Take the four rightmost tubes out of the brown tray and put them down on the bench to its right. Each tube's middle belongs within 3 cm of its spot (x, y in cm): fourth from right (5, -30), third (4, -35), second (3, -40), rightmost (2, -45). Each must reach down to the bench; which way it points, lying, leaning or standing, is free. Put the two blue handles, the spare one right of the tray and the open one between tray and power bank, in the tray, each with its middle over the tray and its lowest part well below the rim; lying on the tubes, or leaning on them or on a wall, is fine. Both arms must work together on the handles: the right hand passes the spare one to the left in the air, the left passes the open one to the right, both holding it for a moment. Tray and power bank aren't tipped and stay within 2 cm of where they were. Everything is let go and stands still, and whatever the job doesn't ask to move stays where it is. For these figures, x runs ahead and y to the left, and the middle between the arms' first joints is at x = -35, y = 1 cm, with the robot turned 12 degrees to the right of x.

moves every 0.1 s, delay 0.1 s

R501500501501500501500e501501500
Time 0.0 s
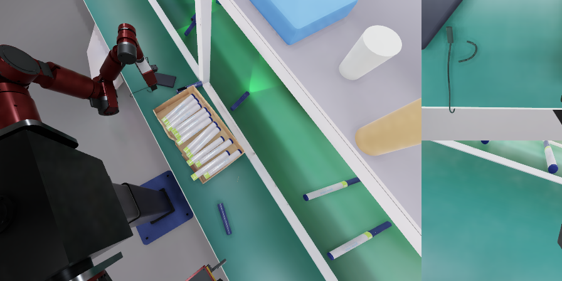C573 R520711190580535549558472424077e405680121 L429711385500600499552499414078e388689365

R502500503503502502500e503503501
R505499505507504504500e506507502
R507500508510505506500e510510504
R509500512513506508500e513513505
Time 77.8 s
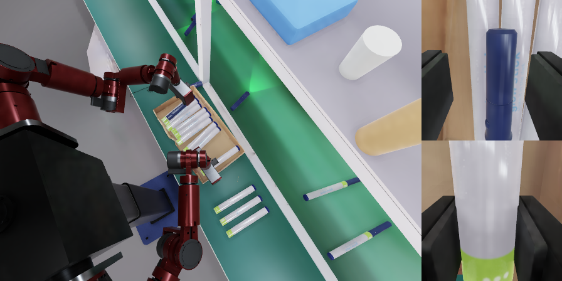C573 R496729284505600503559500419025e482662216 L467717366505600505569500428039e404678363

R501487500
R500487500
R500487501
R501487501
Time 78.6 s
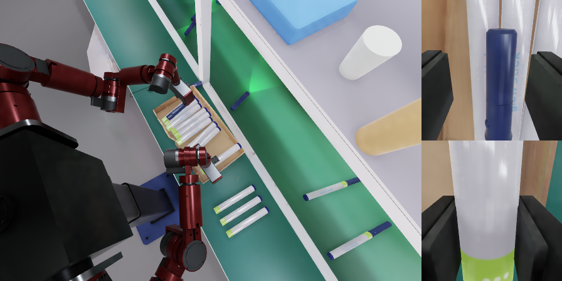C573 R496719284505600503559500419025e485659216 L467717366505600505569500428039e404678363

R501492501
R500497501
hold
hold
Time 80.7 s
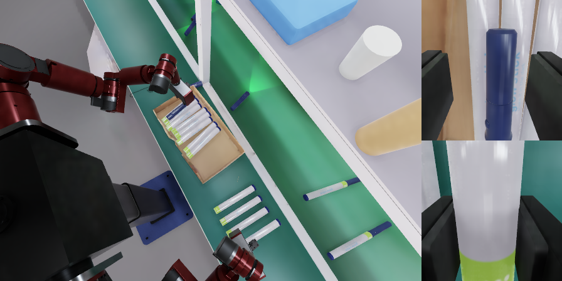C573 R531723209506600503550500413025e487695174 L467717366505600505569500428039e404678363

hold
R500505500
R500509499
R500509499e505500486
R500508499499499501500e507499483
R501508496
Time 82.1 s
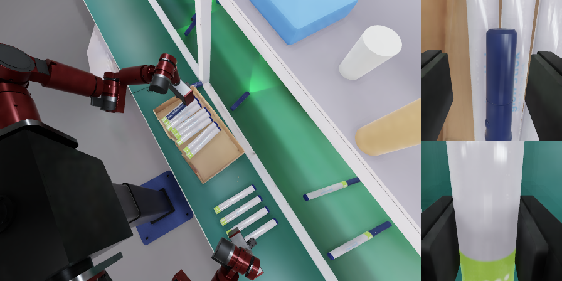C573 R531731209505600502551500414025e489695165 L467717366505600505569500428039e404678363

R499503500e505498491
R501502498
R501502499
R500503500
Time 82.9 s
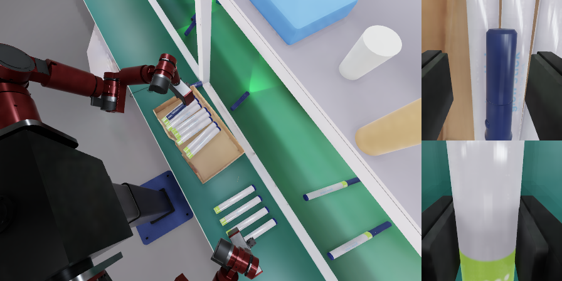C573 R531734209505600503551500414025e490695162 L467717366505600505569500428039e404678363

R501502498
R500502499
R500503500
R500503500
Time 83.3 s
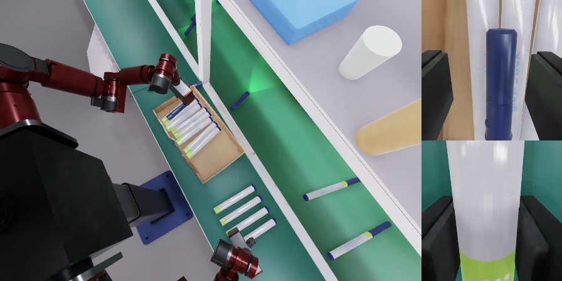C573 R531735209505600502551500414025e491694160 L467717366505600505569500428039e404678363

hold
hold
hold
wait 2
R500500500500500500514
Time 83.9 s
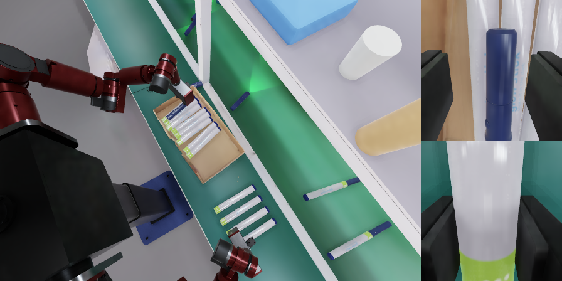C573 R531735209505600502551500414025e490694160 L467717366505600505569500428039e404678363

R500500500500500500513
R500500500500500500505
hold
hold
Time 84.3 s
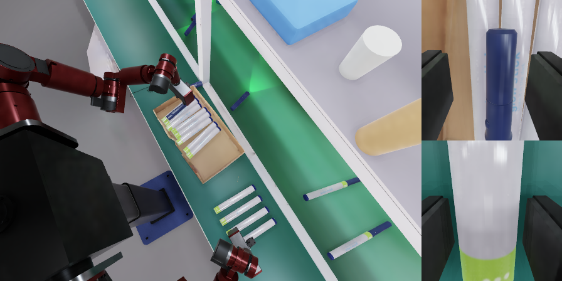C573 R531735209505600502551500414038e491694160 L467717366505600505569500428039e404678363

hold
R500495500
R500490500
R501488501
R501488501
R500488501
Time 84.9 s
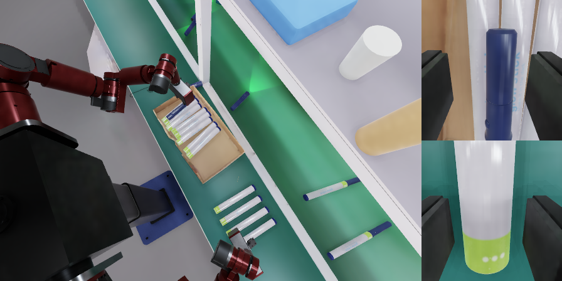C573 R531731208505600502551499414038e492694161 L467717366505600505569500428039e404678363

R500488501
R500488501
R501488501
R501487501
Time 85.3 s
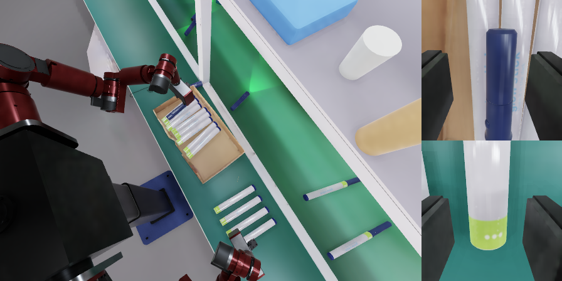C573 R531727208505600502551499414038e493692162 L467717366505600505569500428039e404678363

R500487501
R500488501
R501488501
R501493501
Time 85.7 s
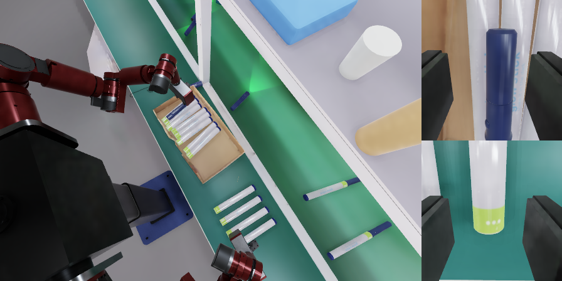C573 R531722208505600502551499414038e495691164 L467717366505600505569500428039e404678363

R500498501
hold
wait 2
L498501507500503500500e497500506
L493505523500510500500e488498522
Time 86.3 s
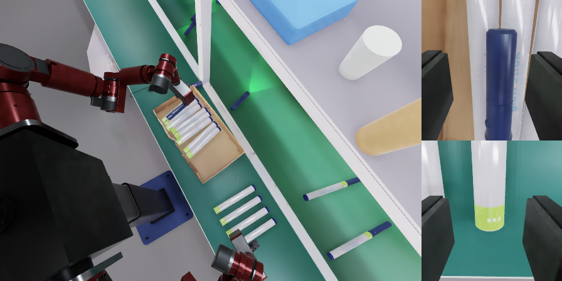C573 R531720209505600502551500414038e496691165 L467717366505600505568500427039e403678365

L487508541501517499500e477495539
L482508552502520499500e470492546
L481505548502518500500e471490541
L486501533501511500500e480491527
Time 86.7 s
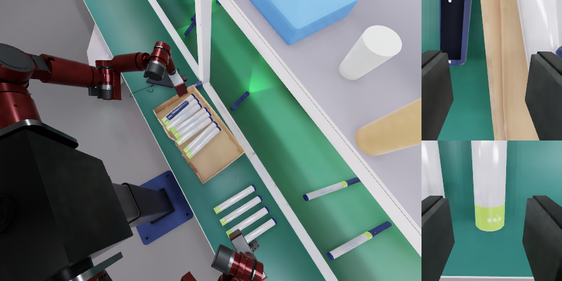C573 R531720209505600502551500414038e496691165 L461720381507600504547500412039e395676377

L493500515501504500500e491496511
L498500504
hold
hold
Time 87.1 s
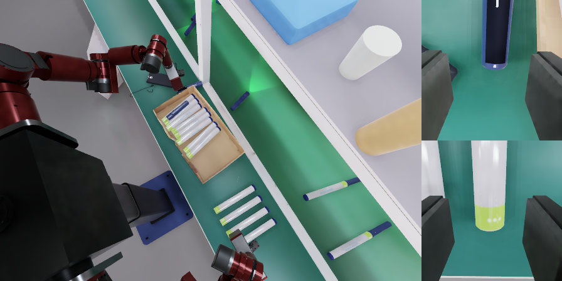C573 R531720209505600502551500414038e496691165 L459720387508600504541501409038e391674383

hold
L499505501497501499495
L498510502494502498495
L497508502496501499500
L498508501496500500500
L501509499495501499500
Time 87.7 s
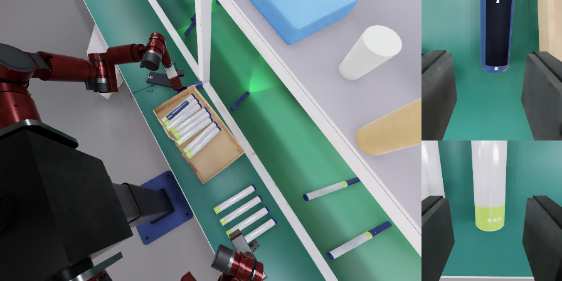C573 R531720209505600502551500414038e496691165 L458723388510600498539494408034e389675384

L501508500496501499500
L500508500
L501508500
L501508499
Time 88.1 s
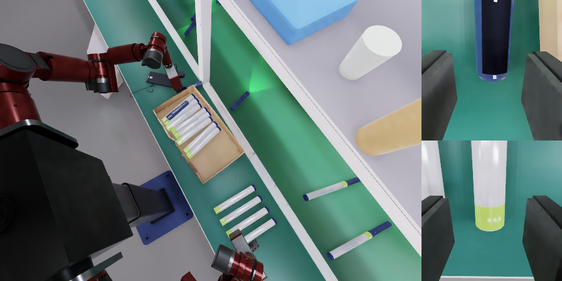C573 R531720209505600502551500414038e496691165 L459726388511599493538490408034e388676383

L501506499
L501505499
L501505499
L501505499
